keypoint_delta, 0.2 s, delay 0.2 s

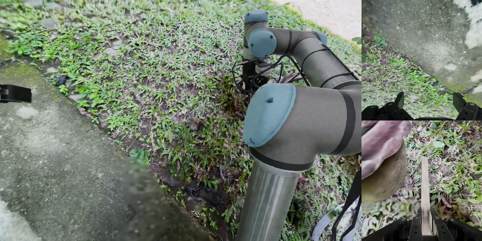R 293 828 553, 12 90 -42, -96 0 -27, 17. L -363 465 306, -1 88 47, -100 -1 0, 87. Camera 884, 2 88 48, 100 -2 0

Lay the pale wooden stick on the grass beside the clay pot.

R489496459494499499528499505
